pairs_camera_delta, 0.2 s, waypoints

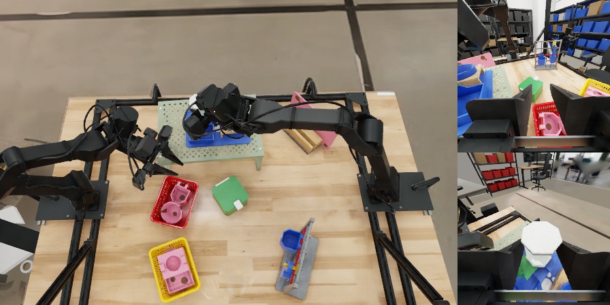R -85 -134 936, -62 -32 71, 69 -65 31, 47. L -145 45 906, 89 46 9, -39 83 -39, 29. Camera 1020, -2 -43 -90

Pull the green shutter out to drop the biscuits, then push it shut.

R: position x=+0 y=+0 z=+0 rotation rx=+0.1 ry=+0.0 rz=+0.0 grip=-44 | L: position x=+18 y=-108 z=+25 rotation rx=-0.5 ry=-7.8 rz=-19.4 grip=+1
